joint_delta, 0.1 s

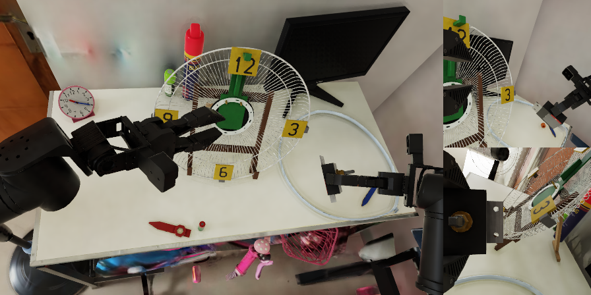R joints -6 -53 -26 -89 -14 84 97, 406 -439 185, 36 80 -48, 28 -58 -76, 84. L joints -76 41 -75 -111 5 9 -24, 492 -129 344, 39 -88 -27, -39 11 -91, 34. Camera 158 -11 893, 44 -20 -87, -15 -98 14

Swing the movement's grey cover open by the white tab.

R527502463483436520478459 L517501510503455458499501
